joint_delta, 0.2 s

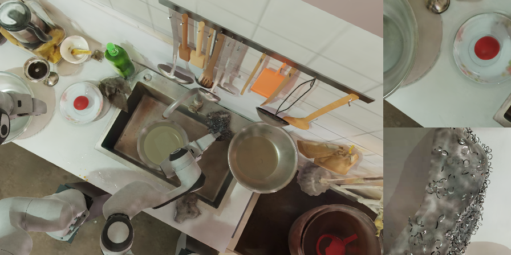R joints 94 85 -63 -118 -68 165 122, 563 -133 206, 86 -47 -21, 20 -7 98, 77. L joints 24 -36 12 -152 8 117 40, 281 519 522, 0 0 -100, 58 -82 0, 77. Camera 364 -106 1629, 13 6 -99, 45 -89 0

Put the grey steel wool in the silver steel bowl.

R497510498535494492518501 L500500500500500500500501
